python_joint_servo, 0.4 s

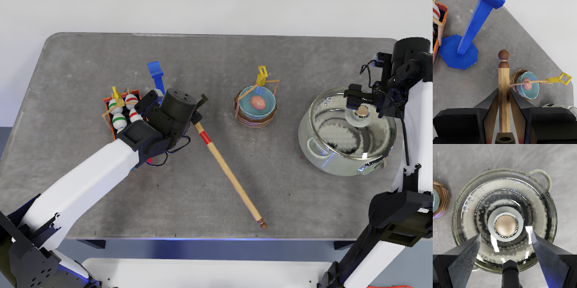R joints -12 110 122 -81 -1 0, 418 -389 222, 30 -6 -95, -21 -98 0, 71. L joints -38 95 83 -31 -18 -67, 404 60 212, 72 -18 -67, 35 -74 58, 15. Camera -6 -1 852, 45 -1 -89, 1 -100 2
right.servo_j([-0.202, 1.922, 2.129, -1.418, -0.024, 0.000])
right.gripper.move(0.071)
left.servo_j([-0.663, 1.652, 1.457, -0.546, -0.317, -1.163])
left.gripper.move(0.015)

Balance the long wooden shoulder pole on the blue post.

right.gripper.move(0.072)
left.servo_j([-0.621, 1.619, 1.455, -0.552, -0.406, -1.406])
left.gripper.move(0.000)
